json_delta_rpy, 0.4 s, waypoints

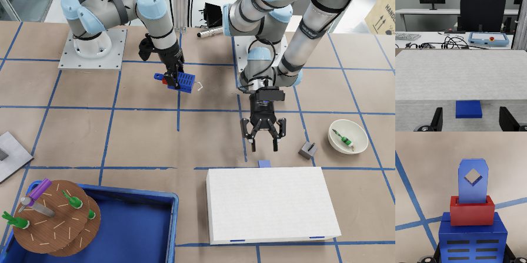R 236 2 77, 7 25 -97, -97 25 0, 63. L 537 266 114, 94 2 -34, 2 -100 0, 66. Camera 878 10 813, -50 6 -86, 2 100 6

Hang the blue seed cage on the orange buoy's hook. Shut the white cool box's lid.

{"right": {"position": {"x": 0.1, "y": 0.0, "z": -0.1}, "grip": 0.26}, "left": {"position": {"x": -7.1, "y": 0.2, "z": 14.0}, "rotation": {"roll": 0.0, "pitch": 0.1, "yaw": 0.0}}}
